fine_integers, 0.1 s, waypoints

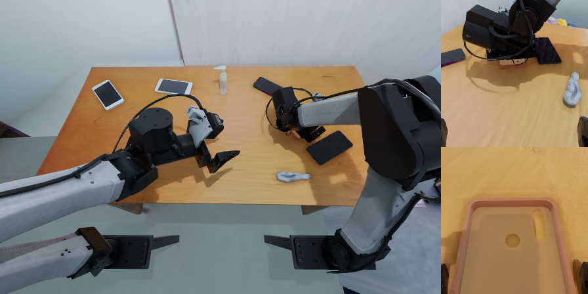R 421 -331 14, 40 -73 -56, -87 -49 2, 97. L 270 -14 167, 38 -87 -31, -91 -41 1, 98. Camera 54 -3 565, 43 1 -90, 0 -100 -1
42051,-33051,1386,20867,-12098,10984,9750,27041,-1360,16698,17815,-11496,12894,9757

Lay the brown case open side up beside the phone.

43051,-33050,8386,20612,-13277,12829,9820,27154,-1327,16644,17869,-11518,12930,9816
